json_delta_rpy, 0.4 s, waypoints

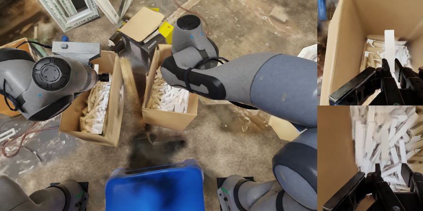R 512 -129 151, -2 -3 -100, 25 97 -3, 39. L 454 213 277, 44 7 -90, 2 -100 -7, 15. Camera 127 -17 907, 31 -2 -95, -3 -100 1

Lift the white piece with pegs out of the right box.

{"right": {"position": {"x": -6.0, "y": -2.6, "z": -53.6}, "rotation": {"roll": -1.0, "pitch": 1.5, "yaw": -2.0}}, "left": {"position": {"x": 2.5, "y": 8.7, "z": -75.1}, "rotation": {"roll": 2.1, "pitch": -0.2, "yaw": 0.8}, "grip": 0.00}}
